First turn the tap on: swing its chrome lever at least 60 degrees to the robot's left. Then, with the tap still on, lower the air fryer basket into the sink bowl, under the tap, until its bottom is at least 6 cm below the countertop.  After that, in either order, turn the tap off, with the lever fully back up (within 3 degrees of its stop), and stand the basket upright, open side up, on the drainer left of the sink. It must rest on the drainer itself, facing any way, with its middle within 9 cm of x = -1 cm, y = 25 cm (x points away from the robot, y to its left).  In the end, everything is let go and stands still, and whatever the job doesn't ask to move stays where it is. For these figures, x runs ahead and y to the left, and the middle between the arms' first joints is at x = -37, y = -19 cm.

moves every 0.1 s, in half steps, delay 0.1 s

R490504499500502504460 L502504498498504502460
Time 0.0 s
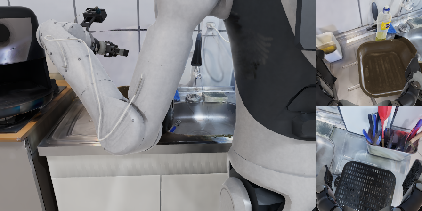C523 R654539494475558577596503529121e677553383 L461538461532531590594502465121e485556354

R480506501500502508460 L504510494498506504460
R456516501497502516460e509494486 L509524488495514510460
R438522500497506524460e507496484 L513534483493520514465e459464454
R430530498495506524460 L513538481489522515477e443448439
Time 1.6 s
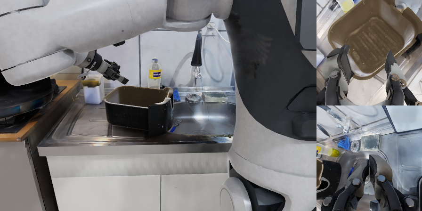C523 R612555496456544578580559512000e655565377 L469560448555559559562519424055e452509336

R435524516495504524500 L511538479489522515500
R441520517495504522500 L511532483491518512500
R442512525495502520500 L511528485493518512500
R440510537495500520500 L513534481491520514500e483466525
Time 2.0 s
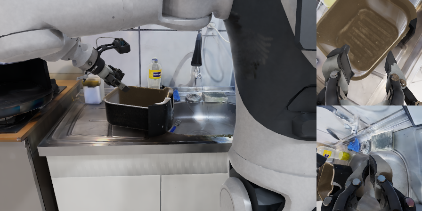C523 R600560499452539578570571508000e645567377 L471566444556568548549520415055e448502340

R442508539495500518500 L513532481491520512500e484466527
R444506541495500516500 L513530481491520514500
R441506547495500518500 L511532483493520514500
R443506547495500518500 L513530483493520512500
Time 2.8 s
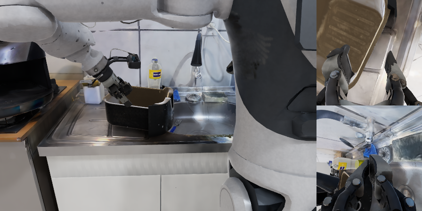C523 R580564515444533576553585501000e629567392 L475578438552581527522518404055e444497349

R471498522497498510500 L506508494498506504500
R473500522498500508500 L504504496
R475502523498500508500 L502504498
R477500519498500506500 L502504498498502500500
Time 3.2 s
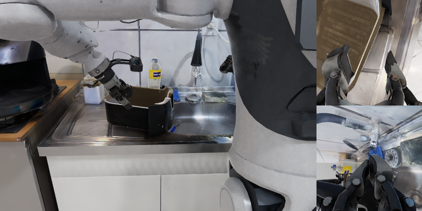C523 R573564520441531575547588500000e624565396 L475579437551582524519517403055e443496350

R483502517498500506500 L502504496
R487500513 L502504496
R489500511 L502504496498502502500
R489498509500500504500
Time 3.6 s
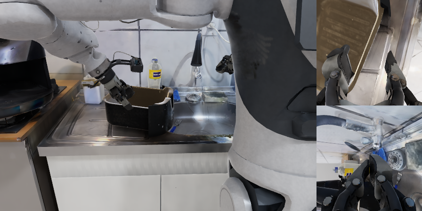C523 R570565523441531574545589499000e622564399 L476580437551583523518516403055e443496351

R489498509
R489500509500500504500
R492500508 L500502498
R496500504
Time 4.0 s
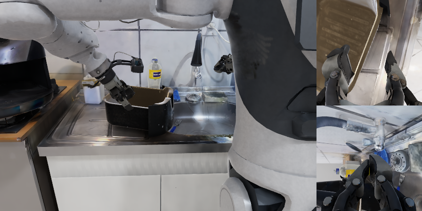C523 R568565524440530574543590499000e621563400 L476580436551583523517516403055e443496351

hold
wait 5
R493502510 L502506502500506502500
R487506517 L504510502500510504500
R476514533 L508520506500518506500
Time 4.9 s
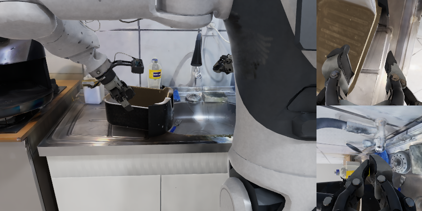C523 R567566526440529574543590499000e620562401 L476581436551584521514516402055e443496353

R465518544 L508530508500524508500
R459520548 L510534509499524510500
R459518546498500502500 L512534505500520508500
R454514531e492474540 L516532503500516506500
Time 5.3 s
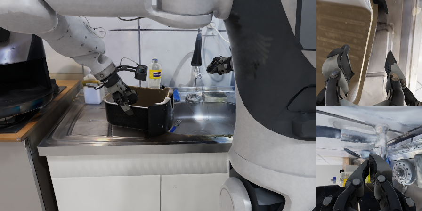C523 R561569534440529575542591499000e617558408 L478586438549586514498517401055e441494361

R447508519e492478532 L514532501500512504500
R444506507 L514532499500510504500
R446504501 L512530499498508504500
R460500496 L508518498500506504500
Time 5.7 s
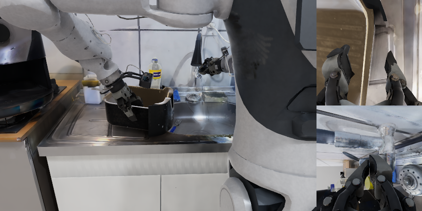C523 R552571538441530575542591497000e614554414 L481593438547588510489517402055e440493368

R466504496 L506518500500506502500
R472512498e503494510 L508520500500506502500
R474512496e507496510 L508518498
R484514497 L504510500
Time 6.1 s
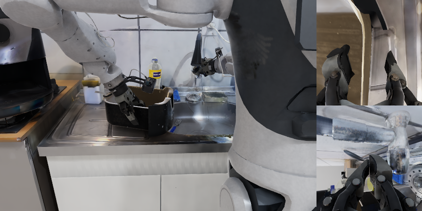C523 R544572537440529574541591498000e612553416 L482597439546589508484516403055e440492373

R490516499 L502506500500502502500
R488514497
R486510497 L500504500
R486510497
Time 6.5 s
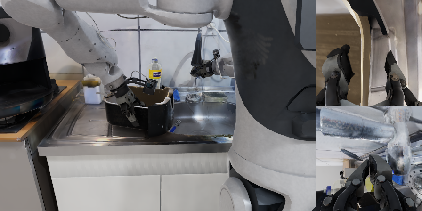C523 R543574537440529574541591498000e612552417 L483597439545589507483516403055e440492374

R488510497e510496509 L502504500
R490510497e511496511
R496510500
R500506502
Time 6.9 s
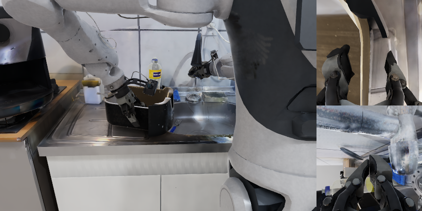C523 R540575537440529574541591498000e612551418 L483598439545589507483516403055e440492375

R502504500
R502504500
hold
R502504498
hold
R506498494 L500500500500502500460
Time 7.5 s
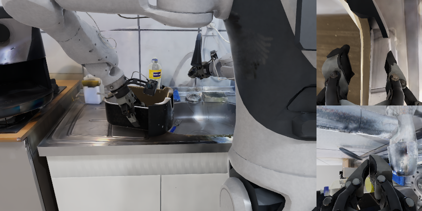C523 R540575537440529574542591498000e613551418 L483598439545589507483516403055e440492375

R508492492 L500500500500502500460
R515480483 L500500500500500500460
R521470475 L500500500500500500477
R540472470 L500500500500500500491
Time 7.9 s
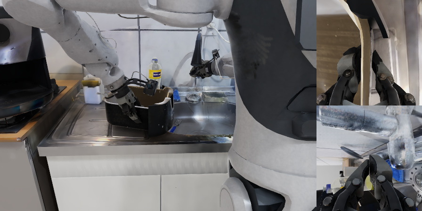C523 R543573535440530574542591497000e615554415 L483598438545589507483516403007e440492375

R552476471e550530471 L502498504
R566488474e556528473
R571492478
R557498483
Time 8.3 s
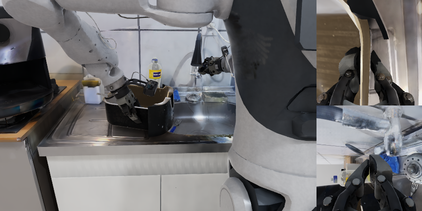C523 R553569529440529574542591498000e623559410 L483598438545589507483516403004e440492375

R555498487 L502492500
R549496485 L502486498
R549498489 L502484498
R535498492 L504484504
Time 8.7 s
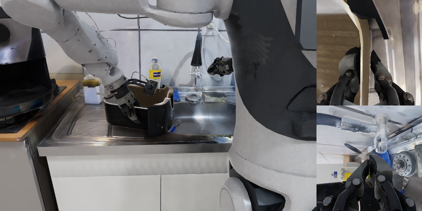C523 R564568526440529574542591498000e630562406 L482597437544589506483515403004e440492373

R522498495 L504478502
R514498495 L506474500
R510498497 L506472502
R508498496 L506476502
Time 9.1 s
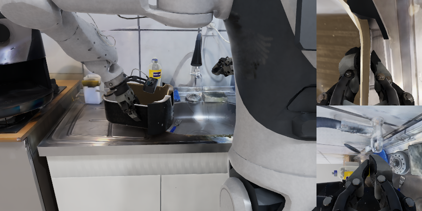C523 R567568526440529574542591498000e632563404 L483595436544589506483515403004e440493370

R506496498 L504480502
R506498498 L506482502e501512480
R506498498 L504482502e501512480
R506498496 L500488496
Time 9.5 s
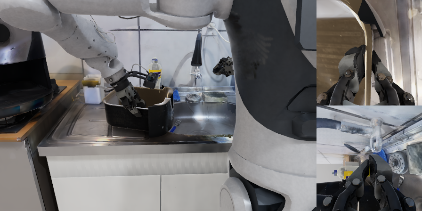C523 R568568525440530574542591498000e633563404 L483591436545589507483516403005e440494367

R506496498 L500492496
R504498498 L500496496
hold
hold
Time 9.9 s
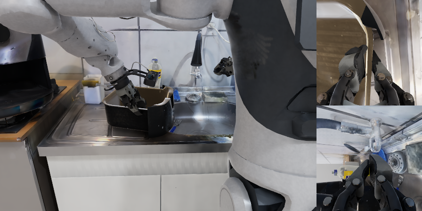C523 R569568525440530574542591498000e633563404 L484589436545589507483517403004e440495365

hold
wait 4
L500502500500498498540
L500502500500498498540
L498502498500500500531
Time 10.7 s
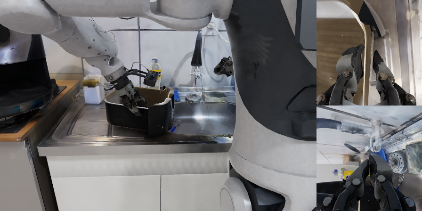C523 R569568525440529574542591498000e633563403 L484589436546589508484517403033e440495365

L500500498500500500511
hold
hold
hold
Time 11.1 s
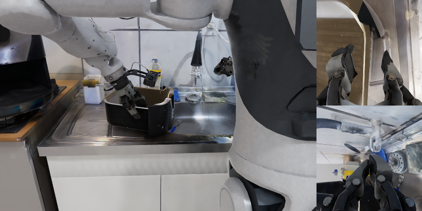C523 R569568525440529574542591498000e633563403 L484589436546589507484517403043e440495365

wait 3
L500506502
L498512502
L496522502
L498526502
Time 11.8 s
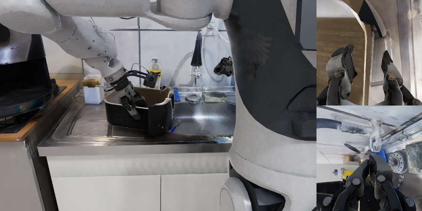C523 R569568525440529574542591498000e633563403 L483591437546589508484518403043e440494366

L498522498
L498518498
L498516500
L498516500
